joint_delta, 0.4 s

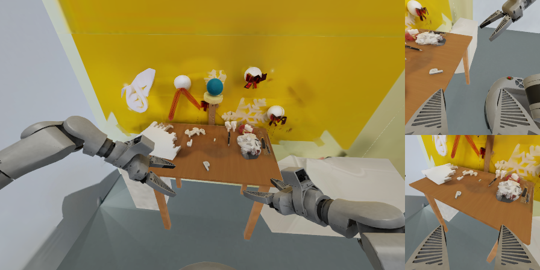R joints -82 -10 10 -156 -14 -67 43, 427 -190 125, 72 33 -62, 41 -91 0, 119. L joints 38 69 17 -116 -30 31 -63, 444 135 150, 11 -69 -72, -99 -16 0, 119. Base. Camera 48 24 646, 81 0 -59, 0 -100 0

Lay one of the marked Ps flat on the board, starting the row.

B519504500
